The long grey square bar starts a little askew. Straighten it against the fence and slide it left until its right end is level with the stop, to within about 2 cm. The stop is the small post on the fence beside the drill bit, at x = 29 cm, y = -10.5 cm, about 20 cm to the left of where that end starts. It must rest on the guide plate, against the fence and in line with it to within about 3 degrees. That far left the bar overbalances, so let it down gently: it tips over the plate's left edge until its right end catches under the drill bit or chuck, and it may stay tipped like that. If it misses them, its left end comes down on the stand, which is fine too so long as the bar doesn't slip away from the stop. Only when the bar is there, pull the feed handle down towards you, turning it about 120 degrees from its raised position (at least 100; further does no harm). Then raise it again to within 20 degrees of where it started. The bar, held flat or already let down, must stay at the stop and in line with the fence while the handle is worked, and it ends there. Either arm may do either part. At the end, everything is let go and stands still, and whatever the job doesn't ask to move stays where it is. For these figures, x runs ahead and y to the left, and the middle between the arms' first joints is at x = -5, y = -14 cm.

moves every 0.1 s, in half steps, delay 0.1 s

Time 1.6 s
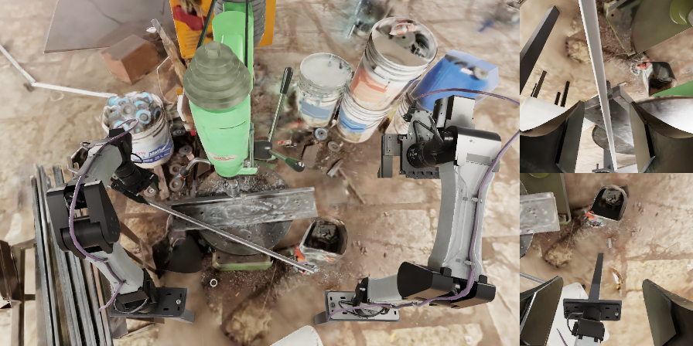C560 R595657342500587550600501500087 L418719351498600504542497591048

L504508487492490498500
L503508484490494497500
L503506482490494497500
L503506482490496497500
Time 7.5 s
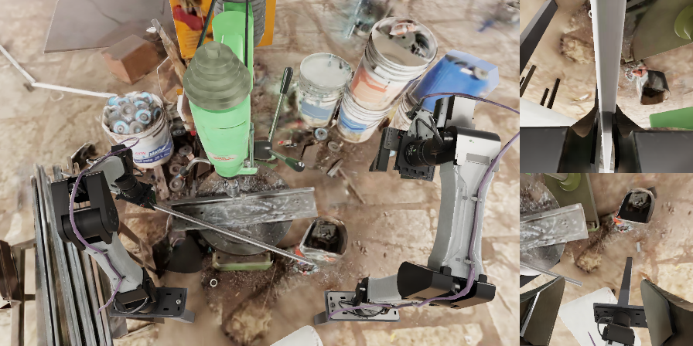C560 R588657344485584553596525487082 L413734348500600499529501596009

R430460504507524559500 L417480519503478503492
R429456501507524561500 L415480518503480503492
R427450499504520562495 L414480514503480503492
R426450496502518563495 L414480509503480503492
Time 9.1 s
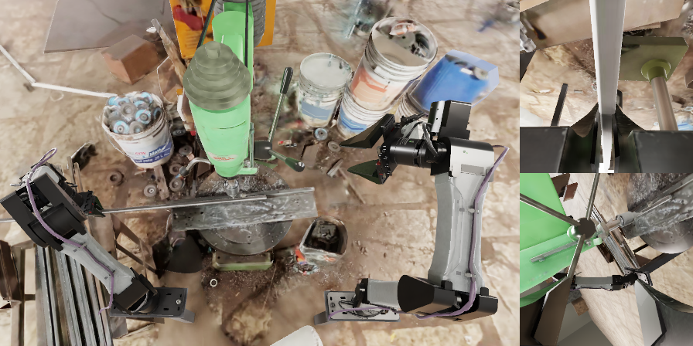C560 R557640342435555552539583461071 L371736339504600497487503599009

R445446462485490543500 L421468499507490511492
R442440457482488547500 L424466504505490510492
R435434447477482549494 L427466513505492510492
R438432443475480549494 L433466515507492511492
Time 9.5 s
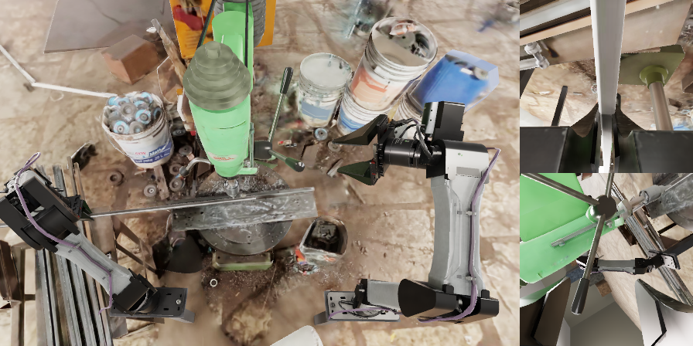C560 R550635339424547545525585454068 L362736337504600497486504599009

R452444452480484540500 L450464514507492511492
R462450455481486534500 L462466516507492511492
R467454457482486530500 L470470516507492511492
R469456457483484528500 L469470518507492511492
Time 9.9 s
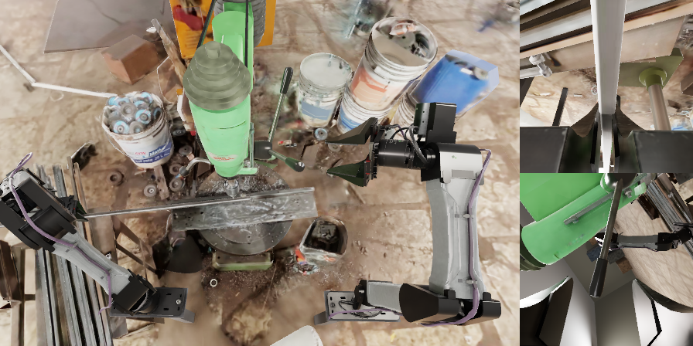C560 R544629334415538536515584447065 L360736337504600497486503599009

R473462458484486524500 L469472518507492511492
R478466462487486521500 L469474518507492511492
R481470465488488519500 L469476518507492511492
R481470465490488518500 L469478518507492511492
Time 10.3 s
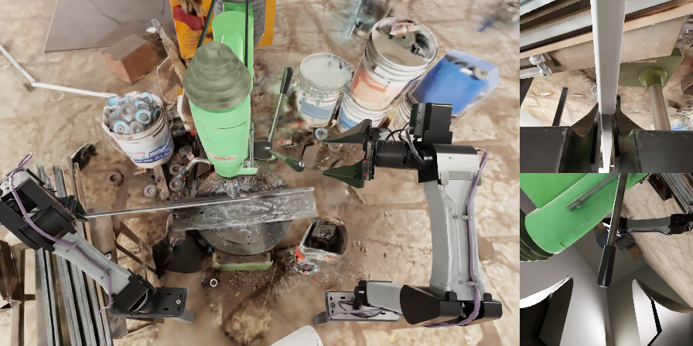C560 R541626332411534530511581443065 L360737336504600497486504599009

R481472465490488518500 L469478518507492511492
R482470463491488516500 L471480518507492511492
R487474467492490514500 L469480520507492511492
R490478472495492511500 L469478520507492511492
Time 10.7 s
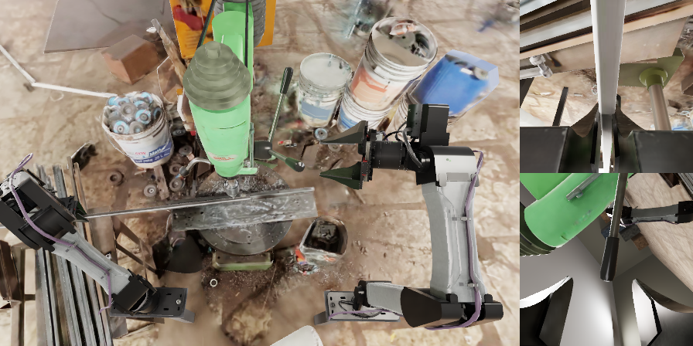C560 R539625330409531526509579440065 L360737336504600497486504599009

R493480475497492510500 L471478520507492511492
R494482477498492508500 L469476520509492513492
R494484477498494508500 L468474522509492513492
R494484477498494508500 L468474522509492513492
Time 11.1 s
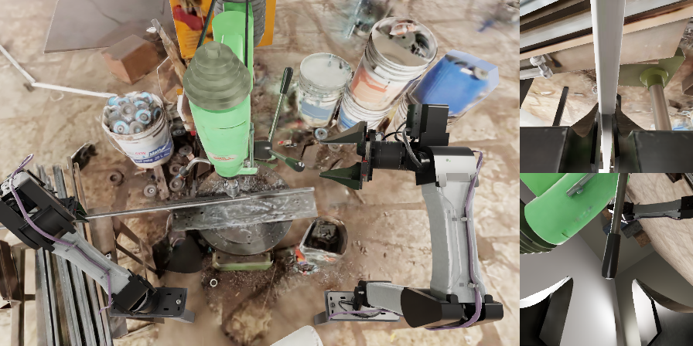C560 R539624329408530526509579439065 L360738336505600496486504599009

R494484477498494508500 L468474522509492513492
R494484477498494506500 L468472522509492513492
R494484477498494506500 L468472522509492513492
R494484477500494506500 L471474520509492513492
R494484477500494506500 L469474520509492513492
R494486477498494506500 L471474520509492513492
R494484477500494506500 L471474520509492513492
R494484477500494506500 L471474520509492513492
R500500500500500500500 L500500500500500500492
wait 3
L498494501
L496488501
L488482505501498502492
L482478505503496503492
L475476507505496506492
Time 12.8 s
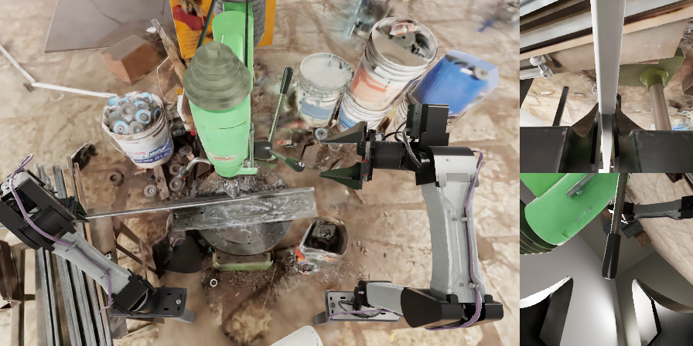C560 R539624330408530526509579439065 L360737336504600496486504599009

L472476508505494506492
L475478507505494504492
L481482507503494503492
L486484506503494503492
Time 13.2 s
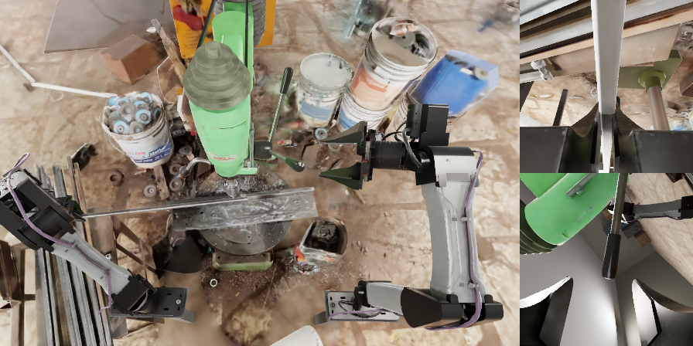C560 R539624330408530526509579439065 L357736336503600498486503599009

L488486505501494502492
L490486505502494501492
L490486505502494501492
L490486505502494501492
L490484505501494502492
L490484505501494502492
L490486505501494502492
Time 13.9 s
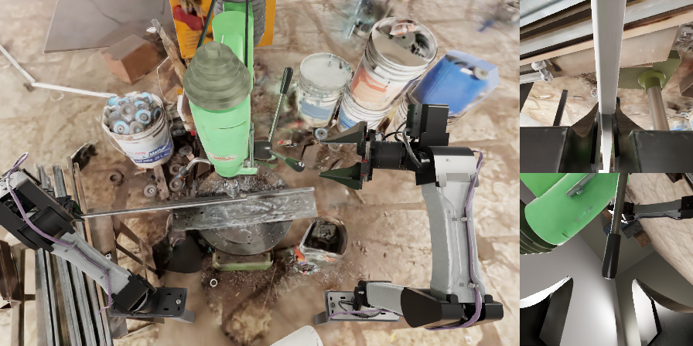C560 R539624330408530526509579439065 L357736337502600498486503599009

L493486504502494501492
L493486504502494501492
L493488504502494501492
L495488503502494501492
